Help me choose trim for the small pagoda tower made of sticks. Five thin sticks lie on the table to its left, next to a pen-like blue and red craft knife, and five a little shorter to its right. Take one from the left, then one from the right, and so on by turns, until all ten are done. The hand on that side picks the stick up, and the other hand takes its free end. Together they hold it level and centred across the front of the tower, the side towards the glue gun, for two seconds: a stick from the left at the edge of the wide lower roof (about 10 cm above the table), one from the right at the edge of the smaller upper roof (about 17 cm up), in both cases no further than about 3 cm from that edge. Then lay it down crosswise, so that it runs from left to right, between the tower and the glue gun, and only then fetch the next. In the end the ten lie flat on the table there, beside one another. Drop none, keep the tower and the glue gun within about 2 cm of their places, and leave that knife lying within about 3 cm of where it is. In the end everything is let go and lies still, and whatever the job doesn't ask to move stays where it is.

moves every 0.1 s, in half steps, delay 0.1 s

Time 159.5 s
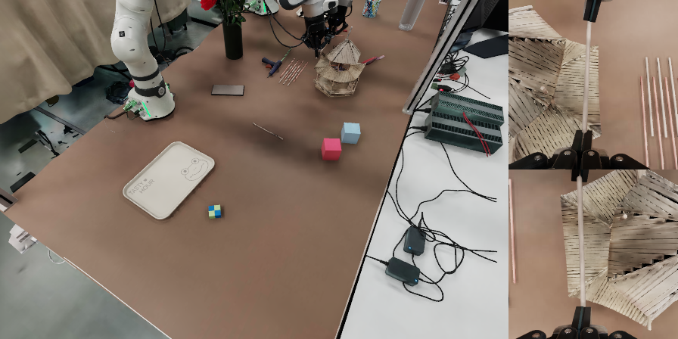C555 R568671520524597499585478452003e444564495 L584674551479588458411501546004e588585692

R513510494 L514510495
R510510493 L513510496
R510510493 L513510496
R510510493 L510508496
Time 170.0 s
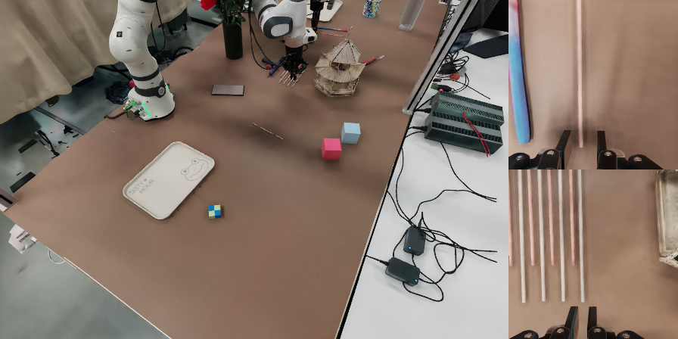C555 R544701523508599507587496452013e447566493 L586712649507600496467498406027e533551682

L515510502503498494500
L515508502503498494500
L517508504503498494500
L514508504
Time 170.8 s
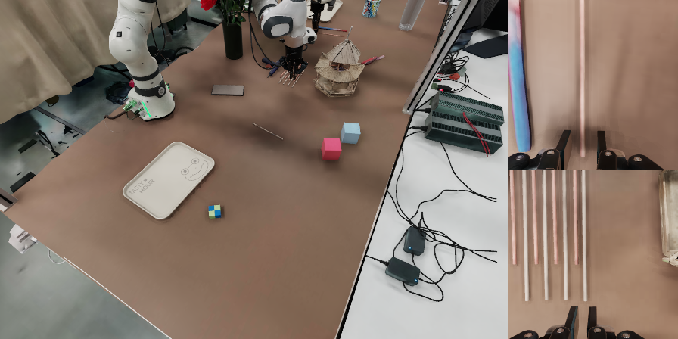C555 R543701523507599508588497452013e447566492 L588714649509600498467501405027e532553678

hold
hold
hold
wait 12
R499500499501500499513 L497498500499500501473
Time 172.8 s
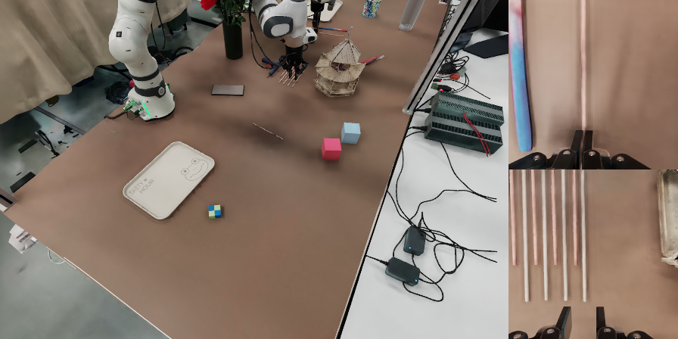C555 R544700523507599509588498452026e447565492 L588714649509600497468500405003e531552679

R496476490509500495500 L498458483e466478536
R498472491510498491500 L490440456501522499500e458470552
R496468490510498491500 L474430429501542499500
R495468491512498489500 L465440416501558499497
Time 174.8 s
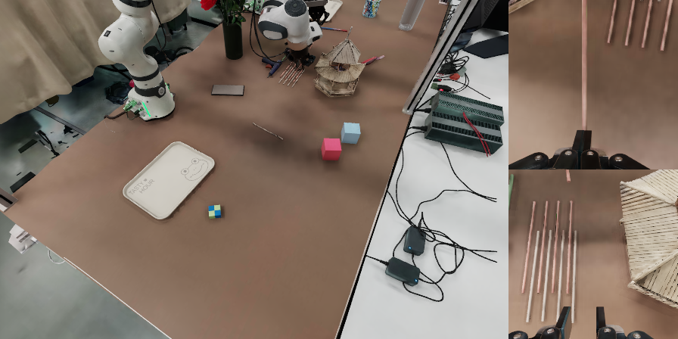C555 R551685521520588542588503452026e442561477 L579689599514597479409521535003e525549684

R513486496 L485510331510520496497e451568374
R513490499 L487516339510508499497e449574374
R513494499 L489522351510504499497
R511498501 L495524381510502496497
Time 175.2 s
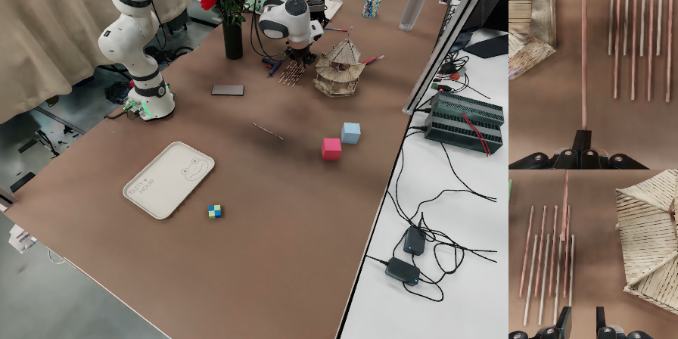C555 R552683521521588543588502452026e442561476 L575686577512597478413521545003e521554674

R511504501 L501524405510502496497
R512520508 L504522432509500498497
R516536515 L504520448507498499497
R519544518 L502518466506496500497
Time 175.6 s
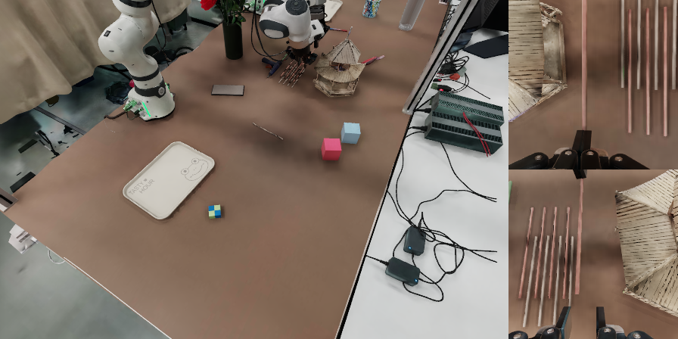C555 R553684522521588543588502452026e443562476 L574687564513597479415522548003e518560665

R522546515 L501516477506496500497
R522540510 L501516486504496502497
R521532503494502497500 L501516489506496503497
R519522497494502497500 L499516490506496503497e483522478
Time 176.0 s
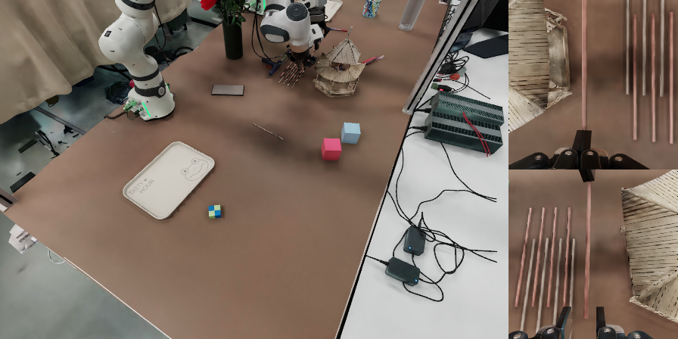C555 R554690526521587544588503453026e446565477 L574687562514597479415522547003e517562662

R516514494493502495500 L499516490506496503497e483522478
R515508492493502495500 L503514489
R512506492493502495500 L503510492
R512506492493502495500 L504506496
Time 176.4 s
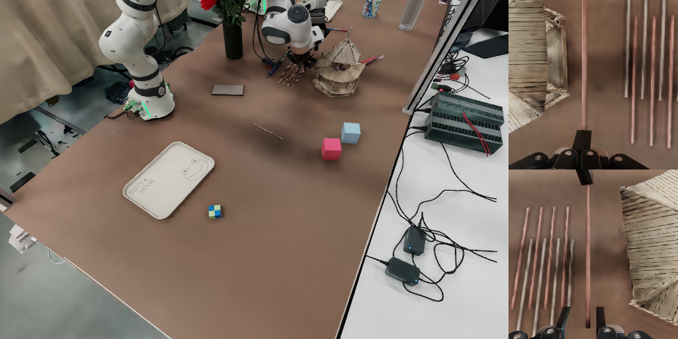C555 R554690526521587544588503453026e448566477 L574689561513597481413520546003e516564661

R510506491493502495500
R507506493494502497500 L501496501
R504506496 L500494503
L498496504
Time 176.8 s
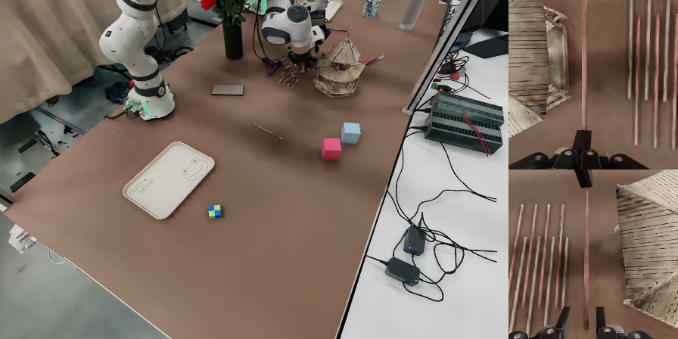C555 R556691525523588542588500453026e448567477 L574689560513597482414521546003e515565659

L496498504
L496498504
L496498504
L496498504
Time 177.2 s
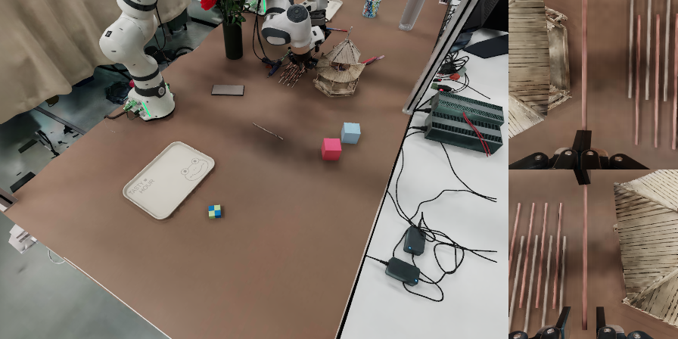C555 R556691525523588541588500452026e448567477 L574689560513597482414520547003e515565659

L497498506
L497498506
L497498506
L497498506
L496498504
L497498503
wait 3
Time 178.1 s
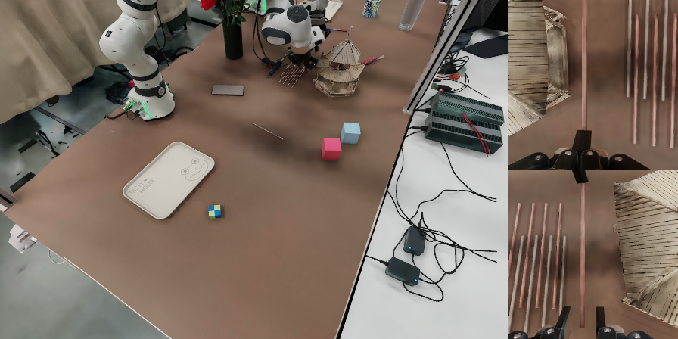C555 R556691525523588541588500452026e448567477 L574689561513597482414520546003e515564660

hold
hold
R499498501500500500474
R499498501500500500473
R499498501500500500476
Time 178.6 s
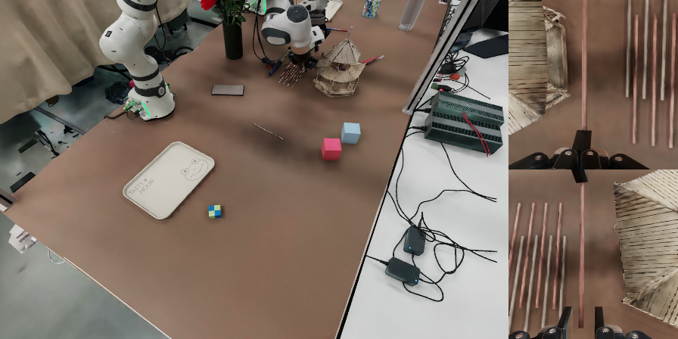C555 R556691525523588541588500452019e448567477 L574689561513597482414520546003e515564660

R499498501500500500486
R503498497500500500495 L504500496
R507498496 L510500493
R516498491 L518500490
R523498487 L525500486
R525500486 L528502483
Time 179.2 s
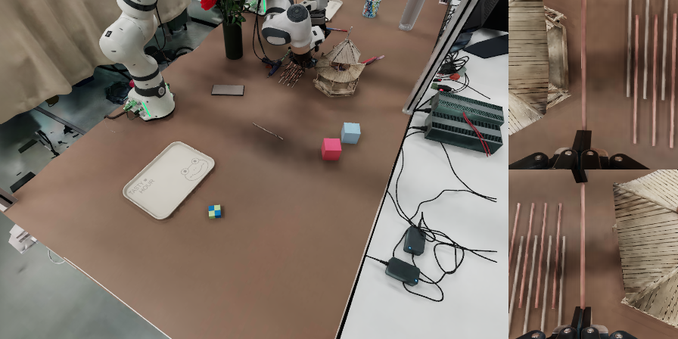C555 R557691525523588541588499452004e448567477 L575688561513597481414520546003e515564660

R522502486 L525504483
R516506488 L519508485
R510508491 L513510488
R508508490 L509512489
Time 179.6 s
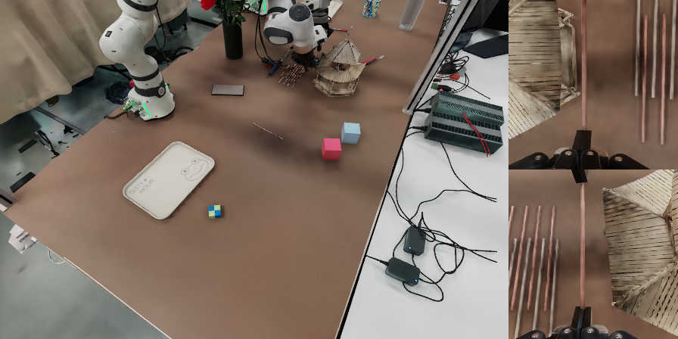C555 R559690524524588541588498452004e449568477 L577688560513597481414521546003e516564660

R505508490 L508512488
R503508492 L506512489
R503508492 L509510489
R503506494 L508510490
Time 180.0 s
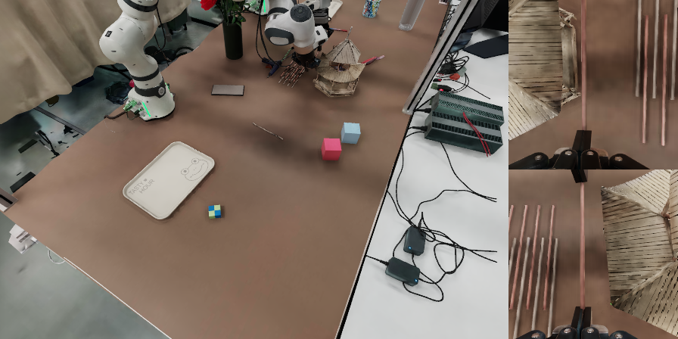C555 R559691523523588541588499452004e449568477 L577688559513597481414521546003e516565659

R503504497 L506508495
L503504497
L503502500
R498496504
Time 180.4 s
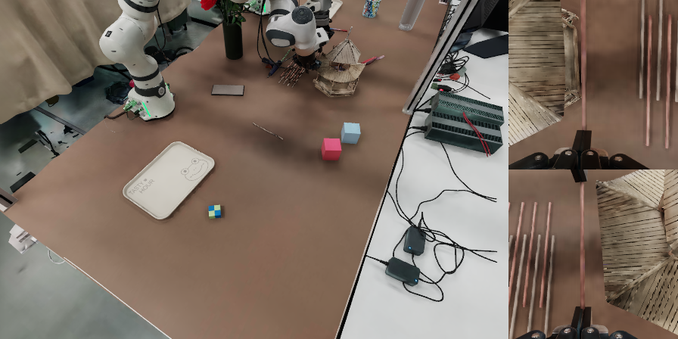C555 R560692522523588541588500452004e450569476 L578689558513597482414520547003e517566658

R498496504
R498496504
R498496504
R497496503
R497496503
R497496503
R497496503
R497496503
R497496503
R497496503
R497496503
R499496501
R499496501
R499496501
R497496500
R497498500
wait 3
R497500500501500501514
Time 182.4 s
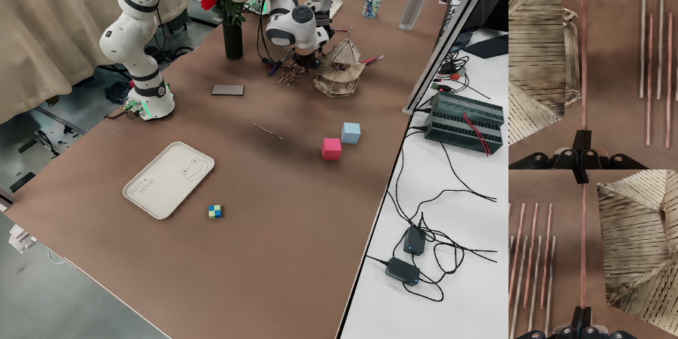C555 R560691523523588541588500452004e450569477 L578689558513597482414520547003e517566658

R497500500501500501509
R499500501501500501509
R499504499
R499506496
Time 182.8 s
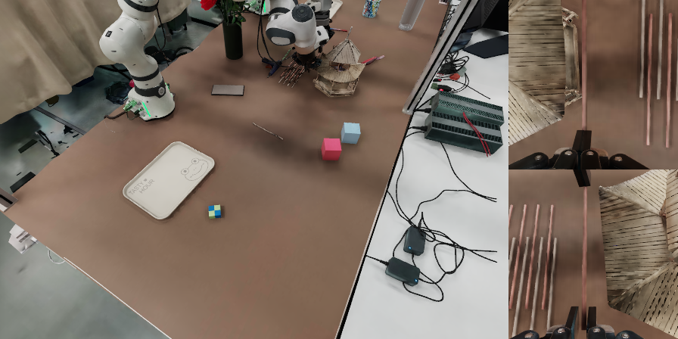C555 R560690523523588541588500453013e450568477 L578689558513597482414520547003e517566658

R499506496
R500506497
R500506497
R501504499
R503504500
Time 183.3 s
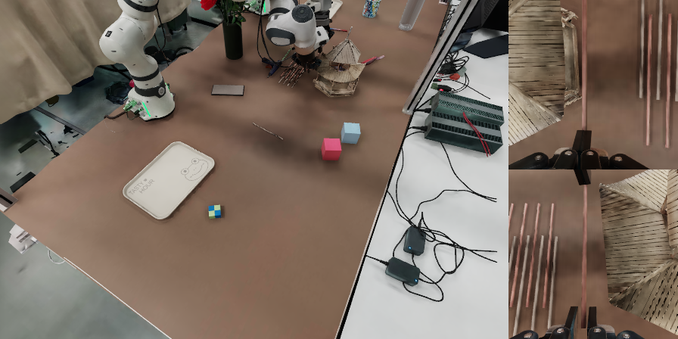C555 R559691523522588541588500452013e450568476 L578689558513597482414520547003e517566658

R488500484
R475496466
R445492436500514503500
R418484412497528506500
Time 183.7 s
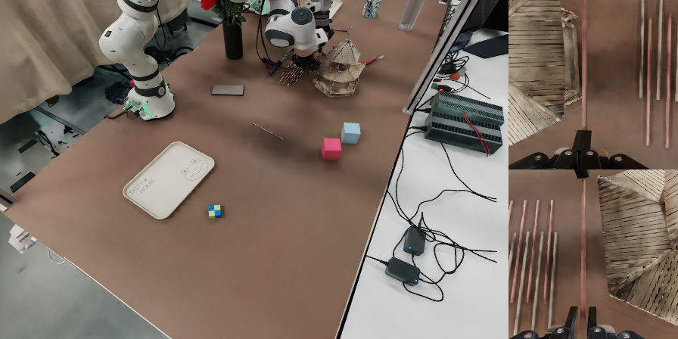C555 R557692519522588542586503450013e447567475 L578689558513597482414520547003e517566658

R407480406494546508500 L482504513
R403480410491560511500 L463510528
R408480422489568512500 L456550547507500510497
R412482429489572515500 L457586563512498519497
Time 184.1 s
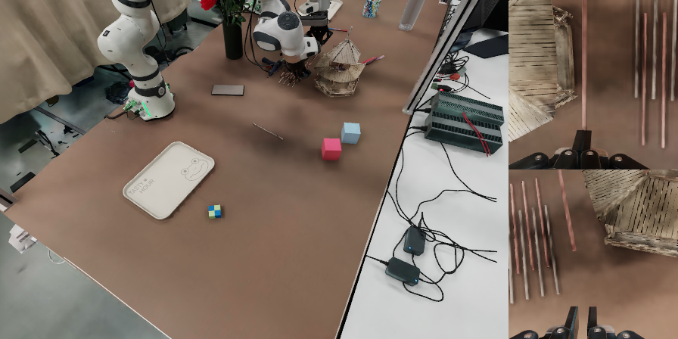C555 R546692507524590537573508432013e441561474 L576691560513598482414520547003e516566658

R419484433489574515500 L473602554512498522497
R425484438489576515500 L490606536510500520497e508546455
R430484440489576512500 L503590516506502513497e500552452
R434486441488574514500 L506576500504502507497
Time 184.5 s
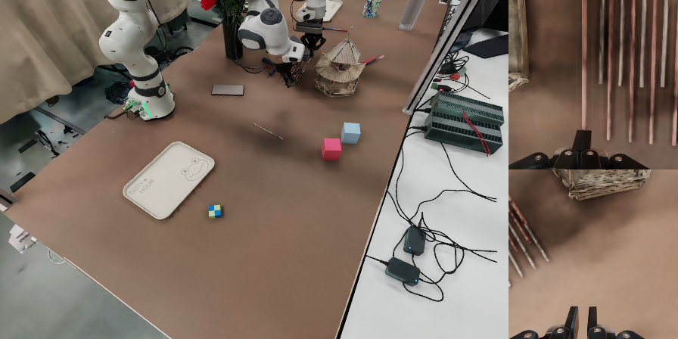C555 R533692496526594522536512408013e431554480 L571705570503599487412509546003e517568656

R434488441489574512500 L503556489
R435488443491574514500 L504542480
R435490446492574512500 L503530479
R435490446492574512500 L503524479e486532475
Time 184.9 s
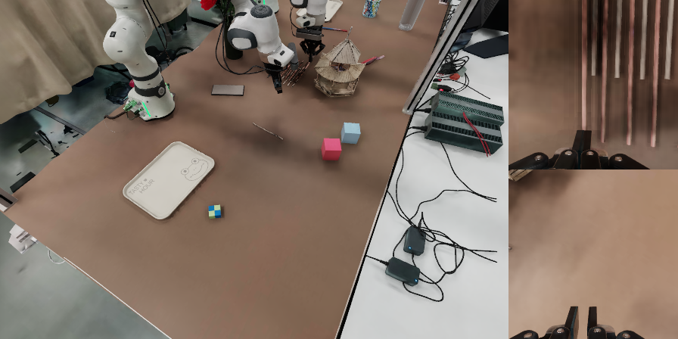C555 R523692487522597509496510401013e425550483 L571710571502599488412507546003e516572653

R429494445494572514500 L504522480e484532477
R424496445492572515500 L504520483
R413500436493572517500 L504518486
R403506428493572517500 L504516486
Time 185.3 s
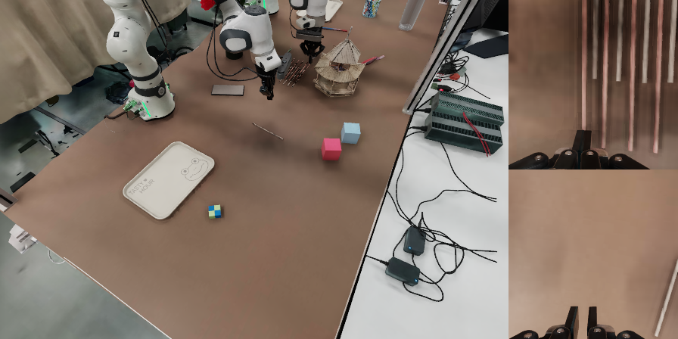C555 R512694477514599498458504409013e420548483 L571712570502599487412508546003e515573652

R405512430495550510500 L505512485
R410518433497528506500 L506512486
R430522452497512500500 L505512488
R452522465 L503512489e485524484
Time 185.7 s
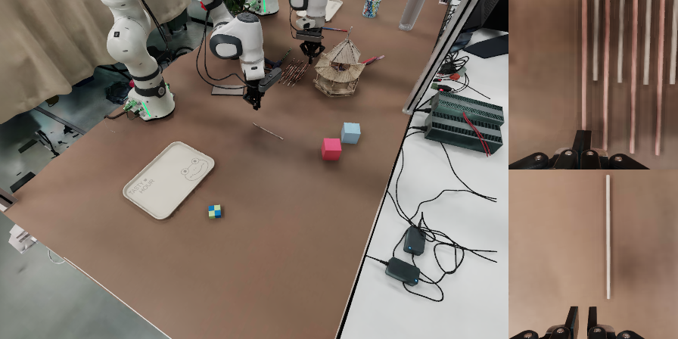C555 R497698466506600495439499421013e417547481 L571712570502599487412508546003e514574651

R477518480497498494500 L502510493e484520488
R493516490497496494500 L500506494
R506510495497496494500 L500504497
R512506495497494494500
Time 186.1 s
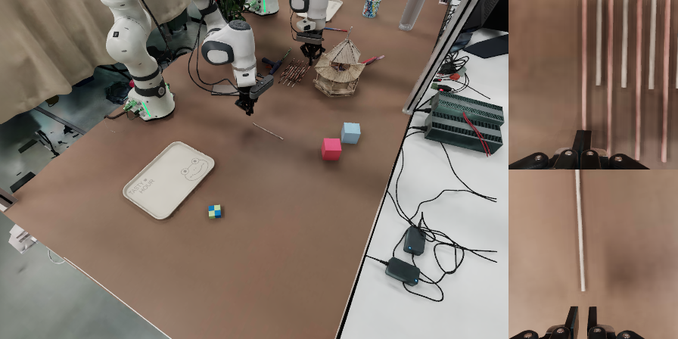C555 R493701464506600494437499422013e417547480 L571713568502599488412507547003e512576649

R514502495497494494500 L501500504
R514500495497494494500 L501500504
R514500495497496494500 L501500504
R512500495497496494500 L501500504
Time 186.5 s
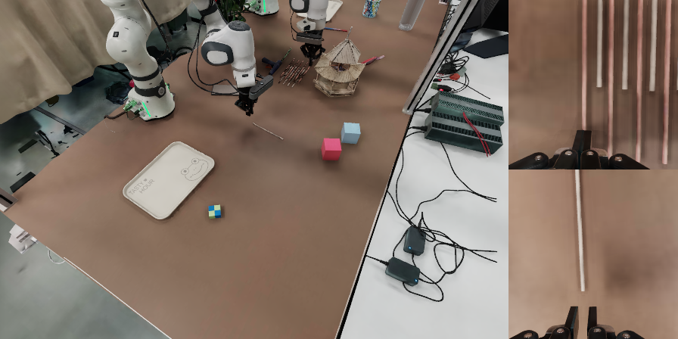C555 R493701464507600494437500422013e417547480 L571713568502599488412507547003e512577649

R509502495497496497500 L501500504
R504502496 L498500504
R503502497 L498500504
L498500504
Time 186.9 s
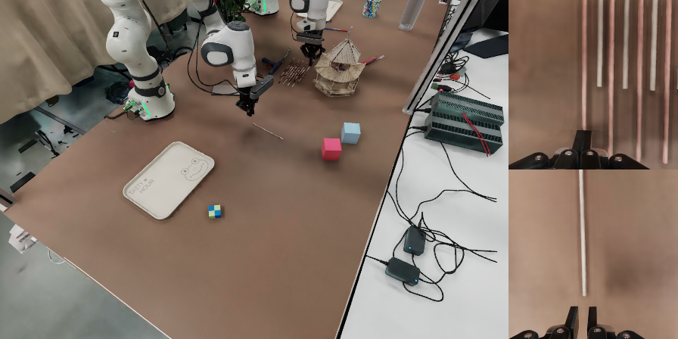C555 R494701464509599494439500421013e417547480 L571713568502599488412507547003e512577649

L498500504
L498500504
L498500504
L498500504
L498500504
L498500504
L498500504
R513512494500500500513 L498500504500500500514
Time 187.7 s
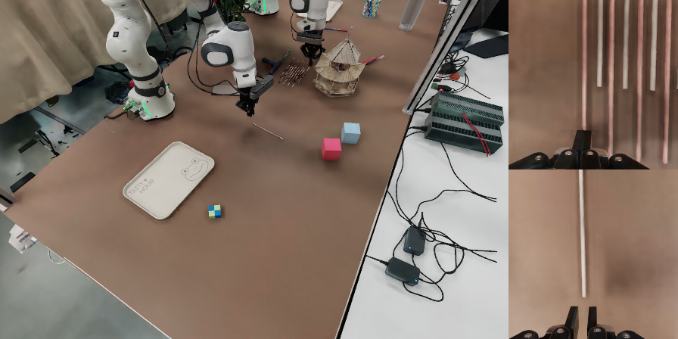C555 R494701464509599493439500421013e418548480 L571713568502599488412507547003e512577649

R521526487500500500513 L498500504500500500511
R525544483500500500511 L500480506500500500509
R525558483 L500456503
R519558488 L501434507
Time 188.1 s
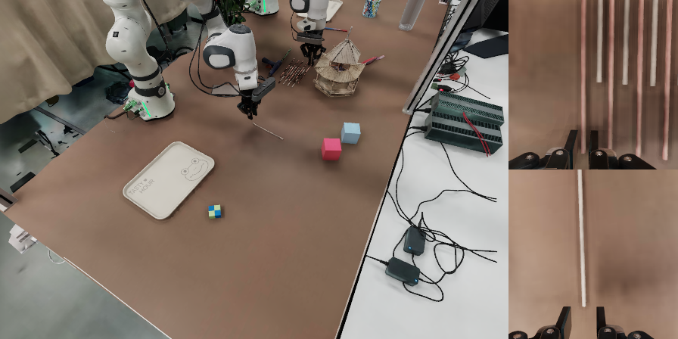C555 R497705462509599493438500422027e423549480 L572713569502599489412507547013e512576650

R514552495 L502414511
R511538501 L501420516
R508528503 L498434515
R507518505 L495456512
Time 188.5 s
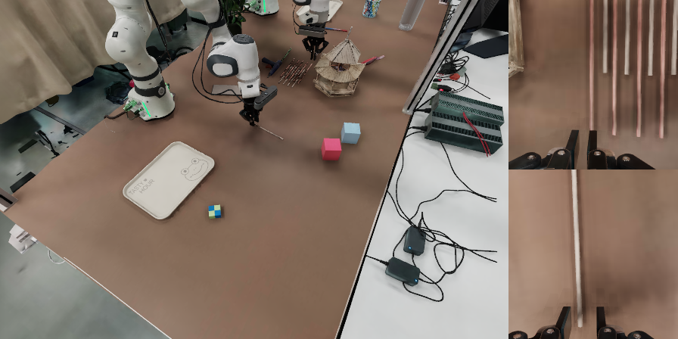C555 R498711460508599492438499422027e430553479 L574705571502599488412508548013e512572653

R506510503 L493472507
R503506503 L491482502
R503506503 L493484498
R501504504 L493484495
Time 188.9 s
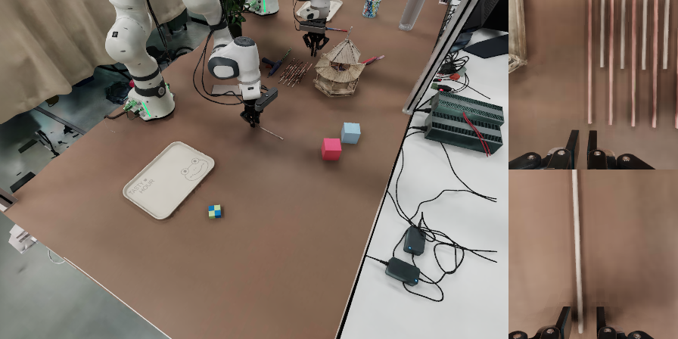C555 R498713460508599492438499422027e432554479 L574703572501599488412507548013e512569655

R501504504 L495484494
R501504504 L496488496
R501502504 L499492499
R501502504
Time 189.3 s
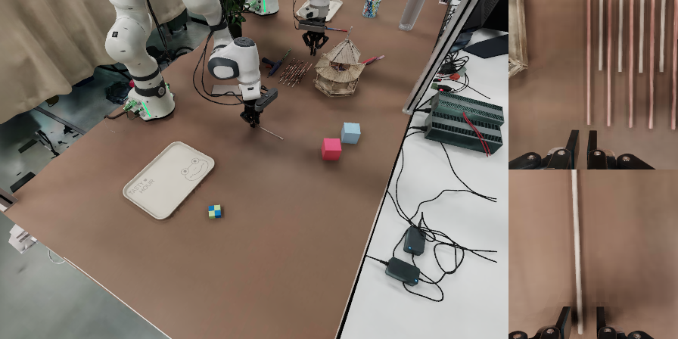C555 R498713460508599492438499422027e432554479 L573701572502599488412507547013e512568656

R501502504
hold
hold
hold
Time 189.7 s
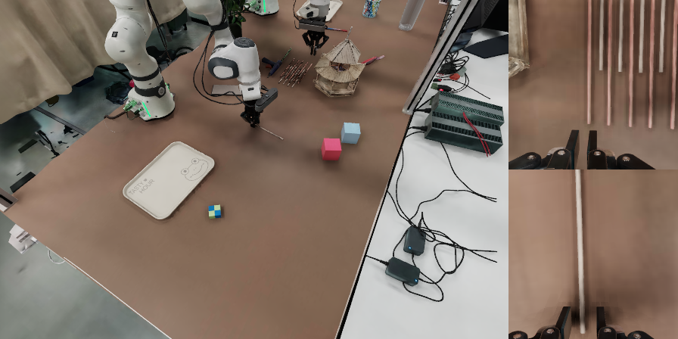C555 R498713461509599493439500421027e432554479 L573700572501599488412507547013e512568656

hold
R501500499500500500473 L500498500500500500514
R500500500500500500473 L501494501499500501514
R500500500500500500476 L503486503497500503511
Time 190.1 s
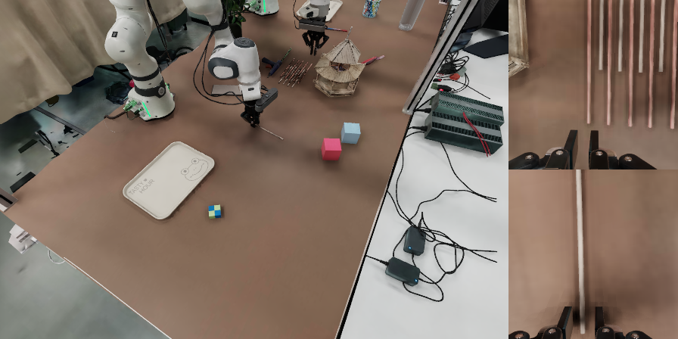C555 R499713461509599493439500421014e432554479 L573700572501599488412507547024e512568657

R500500500500500500485 L506478503
R503478503500500500495 L506468503494502505500
R505454506 L507462502493502507500
R523416522497482500500 L508456500490504509500
